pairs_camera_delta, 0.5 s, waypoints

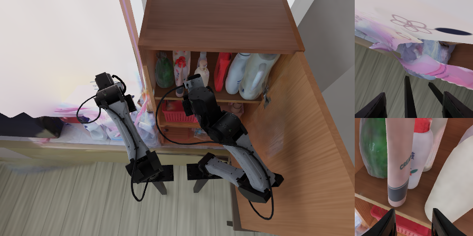R 51 -95 707, -23 -57 79, 94 -34 2, 35. L -227 -39 828, -5 10 99, 93 -35 8, 55. Camera 972, -1 -46 -89

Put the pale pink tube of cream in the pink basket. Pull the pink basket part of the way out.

R: position x=-29 y=-36 z=-36 rotation rx=+13.6 ry=-6.4 rz=+10.5 grip=-1 | L: position x=+27 y=+14 z=+5 rotation rx=+1.8 ry=-2.7 rz=-9.4 grip=-1
